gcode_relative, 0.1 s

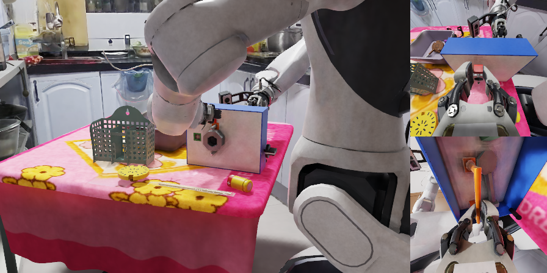R 320 -84 127, -14 94 -30, 5 -29 -95, 10. L 367 38 171, 21 -95 -24, -97 -22 2, 20. Camera -159 890 395, 52 -81 -28, -84 -54 0

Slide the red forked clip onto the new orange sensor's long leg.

T1 G91 G1 X0.0 Y0.0 Z0.0 A0.0 B0.0 C0.0 S0.0
T2 G91 G1 X0.4 Y-3.1 Z0.2 A0.1 B-0.4 C-0.3 S0.0
